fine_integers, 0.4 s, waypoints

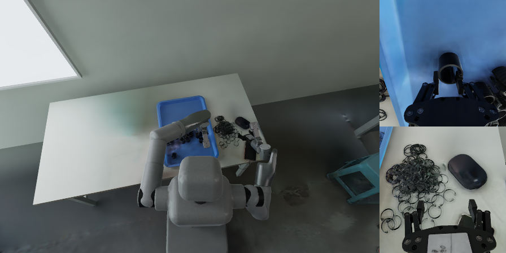R 459 -333 111, 78 21 -59, 25 -97 -1, 70. L 472 -42 33, 0 0 -100, -22 98 0, 26. Camera -148 35 1336, 48 0 -88, -1 -100 -1
45924,-33342,11121,-26748,-3365,-13565,6980,47174,-4161,3274,3499,-31201,64,2620

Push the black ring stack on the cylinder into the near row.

45924,-33341,11121,-26748,-3365,-13565,6980,46460,-4751,3268,3138,-31232,-77,2548
